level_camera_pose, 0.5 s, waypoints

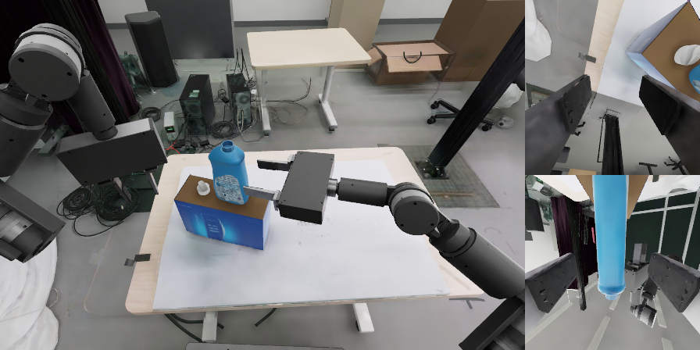R -13 423 372, -93 17 32, -33 0 -94, 76. L -268 437 341, 3 100 -2, 92 -2 39, 50. Base. Head 2 48. Camera 696, 0 75 67, 100 0 0
R497606343407517532467500406076 L433609335503600498592498539050 B500500500 E500500

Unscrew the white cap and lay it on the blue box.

R501604342407517532467501406076 L433609335503600497592498539050 E500499
